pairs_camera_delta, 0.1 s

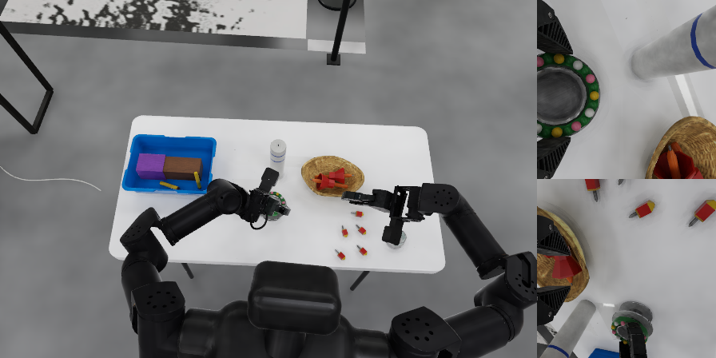R 272 65 1247, -56 -3 83, -79 -31 -54, 36. L 16 86 1339, 19 6 98, 88 44 -20, 92. Camera 1298, 1 -44 -90

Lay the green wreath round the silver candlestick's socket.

R: position x=+0 y=+0 z=+0 grip=-1 | L: position x=+0 y=+2 z=+3 rotation rx=+1.6 ry=+0.8 rz=-0.3 grip=-14
